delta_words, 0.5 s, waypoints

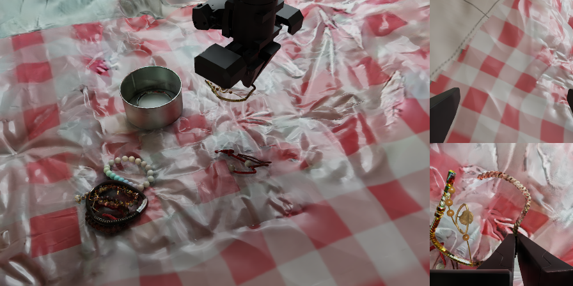R 52 395 449, 0 100 0, 63 0 77, 1. L -371 171 -15, -51 63 59, 76 0 65, 86. Camera 465, 0 78 63, 100 0 0

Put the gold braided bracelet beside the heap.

R down 18 tipaway 0 close 1 L right 0
